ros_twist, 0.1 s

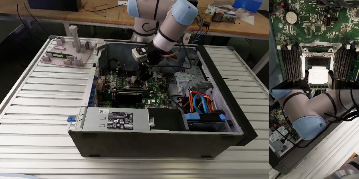R 332 -42 58, 0 -40 -92, 100 0 0, 42. Camera 818 -98 504, -68 7 -73, 2 100 8

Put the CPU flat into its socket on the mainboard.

twist: {linear: {x: -0.001, y: 0.003, z: -0.047}, angular: {x: 0.00, y: 0.00, z: 0.00}}
gripper: {position: 0.032}
